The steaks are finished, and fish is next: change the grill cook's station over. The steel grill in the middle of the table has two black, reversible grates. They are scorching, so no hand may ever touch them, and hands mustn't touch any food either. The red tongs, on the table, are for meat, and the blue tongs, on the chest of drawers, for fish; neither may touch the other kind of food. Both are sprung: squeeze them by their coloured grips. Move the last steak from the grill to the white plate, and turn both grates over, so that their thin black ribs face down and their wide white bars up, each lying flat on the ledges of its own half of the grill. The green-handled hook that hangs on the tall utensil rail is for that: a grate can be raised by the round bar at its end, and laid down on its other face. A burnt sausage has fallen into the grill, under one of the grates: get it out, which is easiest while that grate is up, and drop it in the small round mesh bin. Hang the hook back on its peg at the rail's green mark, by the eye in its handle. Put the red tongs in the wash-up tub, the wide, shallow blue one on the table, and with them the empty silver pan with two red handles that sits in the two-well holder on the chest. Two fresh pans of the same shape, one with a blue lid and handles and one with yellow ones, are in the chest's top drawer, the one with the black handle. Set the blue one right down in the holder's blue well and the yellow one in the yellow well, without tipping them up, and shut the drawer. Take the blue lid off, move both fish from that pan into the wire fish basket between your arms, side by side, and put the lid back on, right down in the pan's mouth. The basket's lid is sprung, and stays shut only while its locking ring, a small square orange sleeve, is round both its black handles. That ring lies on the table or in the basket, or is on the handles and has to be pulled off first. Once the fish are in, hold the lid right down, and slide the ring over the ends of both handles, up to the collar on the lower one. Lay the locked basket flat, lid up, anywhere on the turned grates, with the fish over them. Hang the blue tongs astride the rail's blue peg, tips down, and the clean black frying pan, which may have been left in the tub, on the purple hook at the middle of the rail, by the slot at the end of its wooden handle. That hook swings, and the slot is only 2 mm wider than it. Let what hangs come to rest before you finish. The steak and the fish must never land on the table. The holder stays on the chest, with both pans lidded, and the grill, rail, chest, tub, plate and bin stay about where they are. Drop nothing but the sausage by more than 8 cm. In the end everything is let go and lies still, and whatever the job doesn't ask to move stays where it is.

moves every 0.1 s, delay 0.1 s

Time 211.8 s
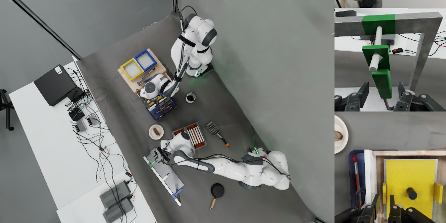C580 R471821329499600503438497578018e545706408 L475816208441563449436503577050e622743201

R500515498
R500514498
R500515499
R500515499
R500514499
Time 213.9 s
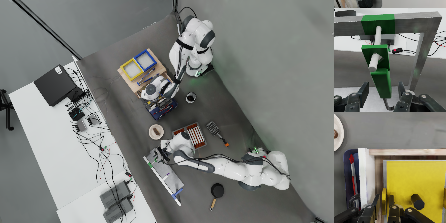C580 R471828329499600502438497578006e543706406 L476816210441563450437502577050e623741201

R500500500500500500494 L527472517
R500500500500500500494 L534468517
R500500500500500500494 L533473512499497500500
L538472511499496499500
L542472511500496499500
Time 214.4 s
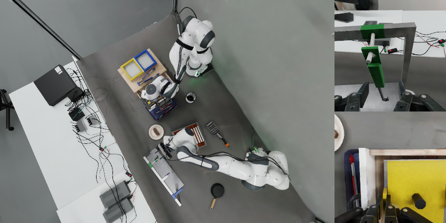C580 R471828329499600502438497578006e543706406 L481807218439562451439502579050e628735202

L549478499502495498492
L555484486503495497492
L553489478504495496492
R500495500 L554495469505495496500
R500490500 L554498467506496495500
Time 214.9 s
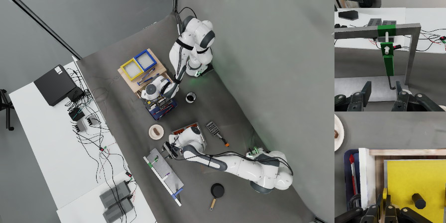C580 R471828329499600502438497578006e543706406 L493802217443566451437503578042e636725201

R500486500 L555501465507496495500
R500485500 L547500472505497496500
R500476500 L547500473505498496500
R500467500 L549500473505498495500
R500459500 L552500471506498494500
